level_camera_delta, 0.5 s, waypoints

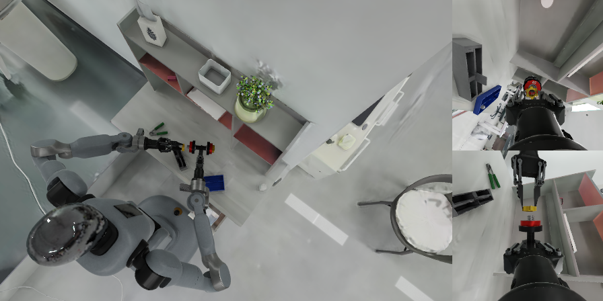R -127 1418 373, 4 19 98, 12 -98 18, 22. L -234 1413 381, 99 10 -5, 12 -91 39, 36. Camera 1611, 0 97 25, 100 0 0

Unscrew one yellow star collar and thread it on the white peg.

R500501500500500500478 L495514473513513520464
